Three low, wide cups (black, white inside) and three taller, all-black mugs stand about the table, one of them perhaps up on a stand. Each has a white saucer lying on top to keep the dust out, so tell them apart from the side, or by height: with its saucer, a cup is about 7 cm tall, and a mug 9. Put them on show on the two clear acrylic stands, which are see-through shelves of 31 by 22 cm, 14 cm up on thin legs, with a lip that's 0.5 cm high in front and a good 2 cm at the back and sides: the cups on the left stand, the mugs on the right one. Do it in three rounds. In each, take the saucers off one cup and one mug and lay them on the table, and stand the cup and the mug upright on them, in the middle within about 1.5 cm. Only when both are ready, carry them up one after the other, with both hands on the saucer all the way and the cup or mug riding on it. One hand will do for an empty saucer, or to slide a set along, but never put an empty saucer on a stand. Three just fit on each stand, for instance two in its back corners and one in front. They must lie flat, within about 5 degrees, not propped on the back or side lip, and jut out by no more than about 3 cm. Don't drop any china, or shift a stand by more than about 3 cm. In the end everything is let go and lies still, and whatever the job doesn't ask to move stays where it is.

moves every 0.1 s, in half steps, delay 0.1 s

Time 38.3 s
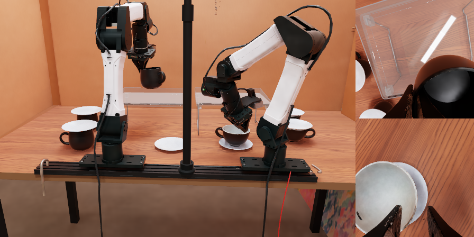C518 R561588496538586534547514413027 L464543546500596529597507475007

L538480411505480486494
L538490413503476488494
L534494417503474488494
L529502422503468492494
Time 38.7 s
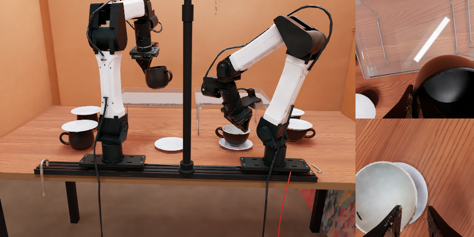C518 R561588496538586534547514413027 L471542532504596528598502481007

L527508424504466494494
L525518428504460496494
L524522434506456496494
L522530442506452498494
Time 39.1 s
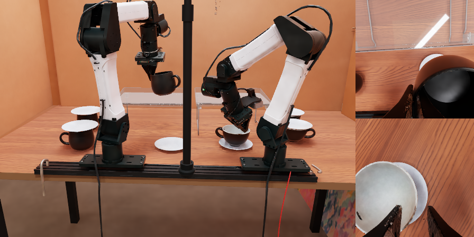C518 R561588496538586534547514413027 L477547518502597525600500493007

L521536450508448499494
L519544459506444504494
L516548465506440506494
L512554475508436505494
